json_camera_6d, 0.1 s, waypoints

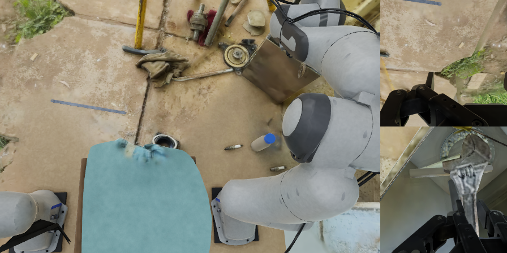R 399 -295 965, 16 26 95, -10 -96 28, 24. L -565 -135 645, -11 -22 97, -99 -2 -12, 87. Camera 1029, 11 -27 -96
{"right": {"position": [0.399, -0.295, 0.965], "rotation": [-0.983, 0.134, 0.126, -0.095, -0.957, 0.276], "gripper": 0.024}, "left": {"position": [-0.565, -0.135, 0.645], "rotation": [-0.042, 0.975, 0.219, -0.993, -0.016, -0.119], "gripper": 0.087}}

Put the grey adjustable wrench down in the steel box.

{"right": {"position": [0.397, -0.297, 0.978], "rotation": [-0.979, 0.150, 0.135, -0.115, -0.966, 0.233], "gripper": 0.056}, "left": {"position": [-0.565, -0.135, 0.645], "rotation": [-0.042, 0.975, 0.219, -0.993, -0.016, -0.119], "gripper": 0.088}}
